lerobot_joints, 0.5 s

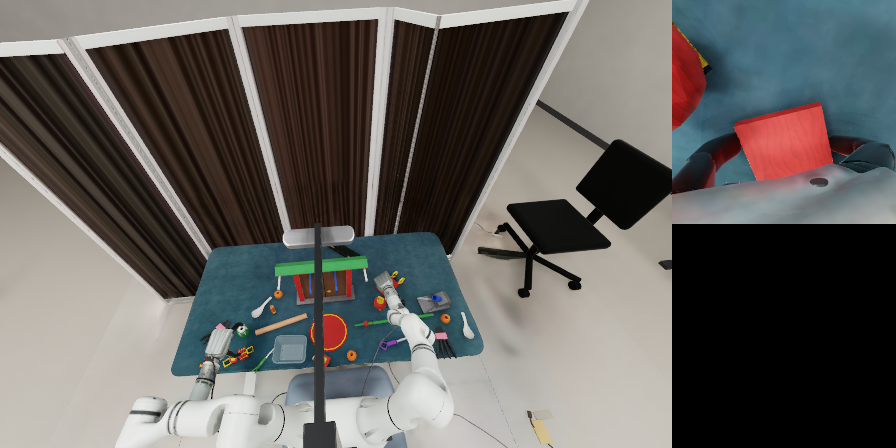R joints 56 -108 8 -24 -49 25 -38, 573 -278 14, 4 -17 -99, 96 29 -1, 69, tips 0 89 126, -9 146 139, -14 82 80, -29 82 69, -48 84 66. L joints -8 -68 1 -86 92 84 0, 310 381 176, 30 -52 -80, 93 -2 36, 96, tips -1 69 132, 9 156 139, 14 82 76, 29 81 63, 47 85 58. Camera -106 -20 1255, 69 -2 -73, -7 -100 -4
{"right_j1.pos": 56.4, "right_j2.pos": -108.1, "right_j3.pos": 7.7, "right_j4.pos": -24.3, "right_j5.pos": -49.2, "right_j6.pos": 24.6, "right_j7.pos": -38.3, "right_grip.pos": 72, "right_thumb_x.pos": -0.2, "right_thumb_y.pos": 88.8, "right_thumb_z.pos": 126.3, "right_index_x.pos": -8.5, "right_index_y.pos": 145.8, "right_index_z.pos": 138.7, "right_middle_x.pos": -13.6, "right_middle_y.pos": 82.2, "right_middle_z.pos": 79.8, "right_ring_x.pos": -29.1, "right_ring_y.pos": 81.9, "right_ring_z.pos": 68.7, "right_little_x.pos": -48.3, "right_little_y.pos": 84.2, "right_little_z.pos": 66.1, "left_j1.pos": -7.8, "left_j2.pos": -67.9, "left_j3.pos": 0.6, "left_j4.pos": -85.9, "left_j5.pos": 92.1, "left_j6.pos": 84.4, "left_j7.pos": 0.1, "left_grip.pos": 100, "left_thumb_x.pos": -1.1, "left_thumb_y.pos": 68.9, "left_thumb_z.pos": 131.9, "left_index_x.pos": 9.4, "left_index_y.pos": 155.8, "left_index_z.pos": 138.7, "left_middle_x.pos": 13.9, "left_middle_y.pos": 82.4, "left_middle_z.pos": 75.6, "left_ring_x.pos": 28.8, "left_ring_y.pos": 81.4, "left_ring_z.pos": 63.5, "left_little_x.pos": 46.8, "left_little_y.pos": 85.2, "left_little_z.pos": 58.1}

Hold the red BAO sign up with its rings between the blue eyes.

{"right_j1.pos": 56.9, "right_j2.pos": -96.4, "right_j3.pos": 9.7, "right_j4.pos": -43.9, "right_j5.pos": -34.3, "right_j6.pos": 29.0, "right_j7.pos": -54.4, "right_grip.pos": 26, "right_thumb_x.pos": -0.2, "right_thumb_y.pos": 88.7, "right_thumb_z.pos": 126.4, "right_index_x.pos": -8.5, "right_index_y.pos": 145.8, "right_index_z.pos": 138.7, "right_middle_x.pos": -13.6, "right_middle_y.pos": 82.2, "right_middle_z.pos": 79.8, "right_ring_x.pos": -29.1, "right_ring_y.pos": 81.9, "right_ring_z.pos": 68.7, "right_little_x.pos": -48.3, "right_little_y.pos": 84.2, "right_little_z.pos": 66.1, "left_j1.pos": -7.8, "left_j2.pos": -67.9, "left_j3.pos": 0.6, "left_j4.pos": -85.9, "left_j5.pos": 92.1, "left_j6.pos": 84.4, "left_j7.pos": 0.1, "left_grip.pos": 100, "left_thumb_x.pos": -1.1, "left_thumb_y.pos": 68.9, "left_thumb_z.pos": 131.9, "left_index_x.pos": 9.4, "left_index_y.pos": 155.8, "left_index_z.pos": 138.7, "left_middle_x.pos": 13.9, "left_middle_y.pos": 82.4, "left_middle_z.pos": 75.6, "left_ring_x.pos": 28.8, "left_ring_y.pos": 81.4, "left_ring_z.pos": 63.5, "left_little_x.pos": 46.8, "left_little_y.pos": 85.2, "left_little_z.pos": 58.1}
